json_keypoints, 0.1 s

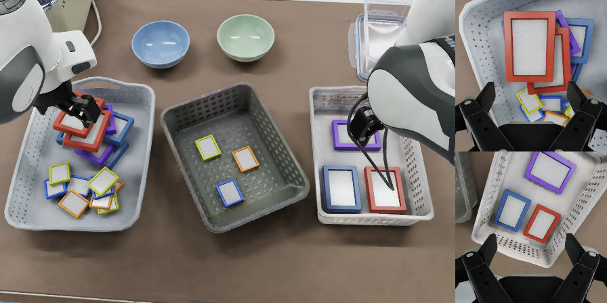R 441 -236 175, 1 0 -100, 47 -88 1, 88. L 467 353 121, 11 9 -99, -20 -97 -11, 87. Camera 11 -2 858, 48 4 -88, 8 -100 -1
{"right": {"points": [440.5, -235.2, 294.6, 415.7, -188.3, 174.3, 466.5, -283.1, 174.9]}, "left": {"points": [453.8, 341.9, 239.4, 456.3, 301.0, 114.5, 477.9, 405.1, 126.7]}}

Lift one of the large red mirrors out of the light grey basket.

{"right": {"points": [443.2, -234.5, 293.5, 418.0, -187.4, 173.3, 468.5, -282.3, 173.6]}, "left": {"points": [463.0, 344.1, 223.5, 464.8, 302.8, 98.6, 486.7, 407.4, 110.7]}}
